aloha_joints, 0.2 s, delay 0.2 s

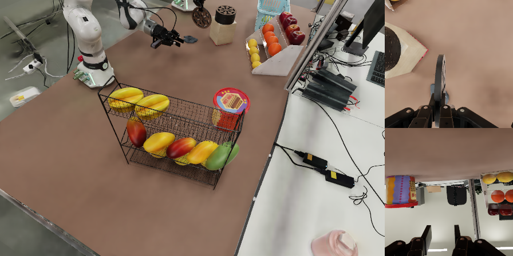R joints 63 18 19 -148 -96 93 -13, 306 -167 162, 99 -2 -12, 2 100 4, 36. L joints -37 13 -26 -105 16 109 -68, 325 49 278, 9 17 -98, 0 -98 -17, 10. Camera 855 -1143 871, -23 54 -81, 88 47 6
[-0.638, 0.221, -0.461, -1.825, 0.272, 1.894, -1.182, 0.12, 1.107, 0.313, 0.326, -2.583, -1.676, 1.621, -0.226, 0.42]

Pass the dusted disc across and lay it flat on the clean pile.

[-0.773, 0.288, -0.475, -1.689, 0.526, 1.531, -1.161, 0.00, 0.930, 0.013, 0.217, -2.693, -1.728, 2.002, -0.399, 1.00]
